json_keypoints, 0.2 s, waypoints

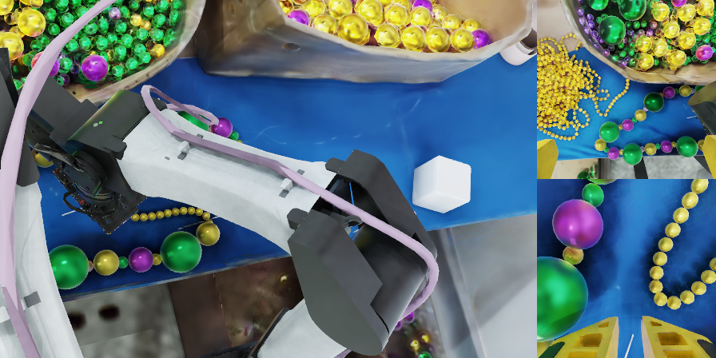R 254 -5 35, 15 -22 -97, -88 -48 -2, 15. L 271 195 306, 45 0 -89, 1 -100 1, 94. Camera 24 202 865, 22 -44 -87, -25 -89 39
{"right": {"points": [236.7, 20.6, 150.8, 269.2, 3.1, 35.3, 239.0, -13.5, 34.5]}, "left": {"points": [217.5, 195.4, 413.4, 271.9, 137.7, 306.7, 270.2, 252.1, 305.3]}}

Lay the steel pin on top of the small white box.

{"right": {"points": [237.6, 39.3, 149.6, 262.7, 16.9, 33.1, 230.2, 5.3, 33.4]}}
